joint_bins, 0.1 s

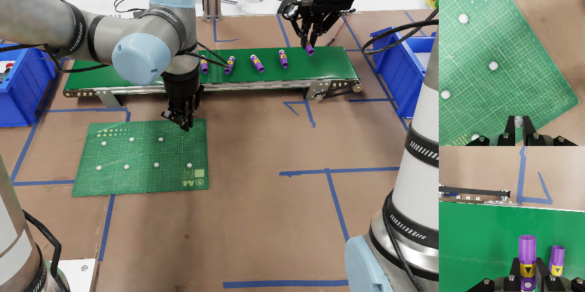R joints 90 -68 92 -114 -91 -185, 620 -244 144, 0 0 -100, -9 100 0, 18. L joints -110 -105 -118 -48 90 -76, 419 74 63, 0 0 -100, 82 -57 0, 10. Camera -131 18 631, 65 -2 -76, -5 -100 -1

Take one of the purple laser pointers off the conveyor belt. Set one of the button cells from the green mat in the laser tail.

134 126 130 127 130 160 0 132 132 136 114 123 132 0
